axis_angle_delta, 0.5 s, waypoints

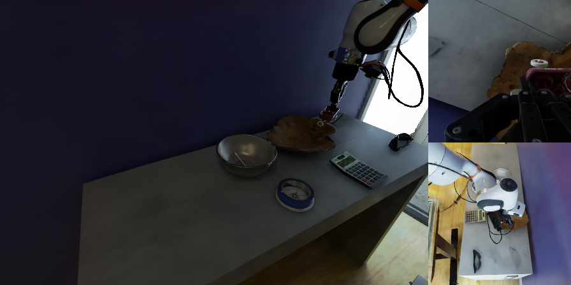R 560 -7 135, 2 0 -100, -32 95 -1, 4. Camera 162 782 458, 72 -44 -53, -53 -85 -1

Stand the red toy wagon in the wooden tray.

position: 4.6 6.9 -3.0; rotation: 0.17 0.66 0.73 1.9; gripper: 0.0
